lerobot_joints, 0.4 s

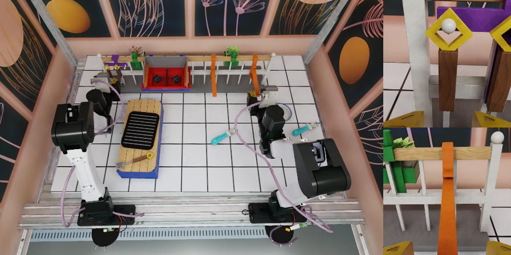R joints 9 86 25 56 10 1, 410 -268 165, 99 -1 -10, -1 -100 0, 48. L joints 6 121 51 66 6 -1, 533 342 105, 100 -1 -9, -1 -100 2, 27. Camera -164 1 945, 48 0 -88, -1 -100 0
{"right_j1.pos": 8.6, "right_j2.pos": 86.2, "right_j3.pos": 25.1, "right_j4.pos": 55.8, "right_j5.pos": 9.6, "right_j6.pos": 1.1, "right_grip.pos": 52, "left_j1.pos": 5.6, "left_j2.pos": 121.5, "left_j3.pos": 50.8, "left_j4.pos": 65.5, "left_j5.pos": 6.3, "left_j6.pos": -1.0, "left_grip.pos": 29}

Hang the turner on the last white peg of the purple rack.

{"right_j1.pos": 8.6, "right_j2.pos": 86.2, "right_j3.pos": 25.1, "right_j4.pos": 55.8, "right_j5.pos": 9.6, "right_j6.pos": 1.1, "right_grip.pos": 52, "left_j1.pos": 7.1, "left_j2.pos": 105.8, "left_j3.pos": 41.3, "left_j4.pos": 55.3, "left_j5.pos": 10.7, "left_j6.pos": 2.2, "left_grip.pos": 40}
